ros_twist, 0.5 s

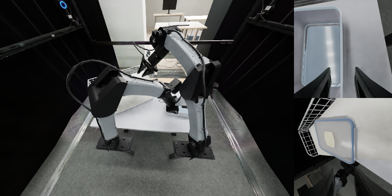R 339 86 280, -13 70 -71, 10 -70 -71, 32. L 212 -151 87, 1 -54 -84, -99 10 -8, 39. Camera -90 7 570, 63 7 -77, 8 -100 -3

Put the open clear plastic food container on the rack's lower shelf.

right_twist: {linear: {x: 0.011, y: -0.136, z: 0.067}, angular: {x: 0.13, y: -0.02, z: -0.38}}
right_gripper: {position: 0.057}
left_twist: {linear: {x: 0.004, y: -0.053, z: -0.039}, angular: {x: 0.25, y: -0.02, z: 0.02}}
left_gripper: {position: 0.040}
